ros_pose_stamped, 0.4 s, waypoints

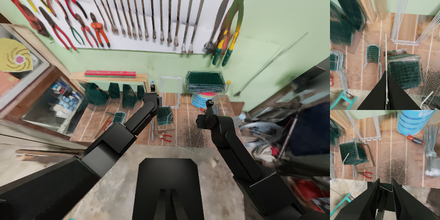R 440 -163 228, 42 14 -90, -1 -99 -16, 29. L 565 100 189, 35 2 -94, 5 -100 0, 2. Base. Camera 218 23 733, 50 1 -86, 1 -100 -1
right_pose: {position: {x: 0.4400, y: -0.1633, z: 0.2275}, orientation: {x: -0.973, y: 0.024, z: -0.215, w: 0.078}}
right_gripper: {position: 0.0289}
left_pose: {position: {x: 0.5653, y: 0.0996, z: 0.1889}, orientation: {x: -0.984, y: -0.027, z: -0.177, w: 0.006}}
left_gripper: {position: 0.0016}
base: {forward: 0.0000, left: 0.0000, turn_left: 0.000}

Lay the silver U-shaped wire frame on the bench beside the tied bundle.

right_pose: {position: {x: 0.4309, y: -0.2149, z: 0.2299}, orientation: {x: -0.970, y: -0.003, z: -0.239, w: 0.044}}
right_gripper: {position: 0.0304}
left_pose: {position: {x: 0.5540, y: 0.1569, z: 0.1854}, orientation: {x: -0.984, y: -0.025, z: -0.176, w: 0.018}}
left_gripper: {position: 0.0000}
base: {forward: 0.0000, left: 0.0000, turn_left: 0.001}
